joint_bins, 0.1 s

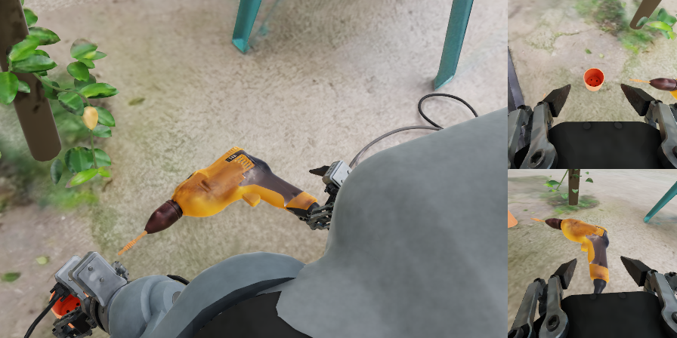R joints -57 56 -28 83 25 -3 13, 438 -46 93, 71 44 -55, 59 -80 13, 83. L joints 81 -47 -5 -106 -71 5 -57, 368 366 134, 55 34 -77, 53 -85 0, 90. Camera -85 257 1084, 51 -21 -84, -38 -93 0

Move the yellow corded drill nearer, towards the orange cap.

127 127 128 130 128 128 129 211 128 128 128 128 128 128 128 226
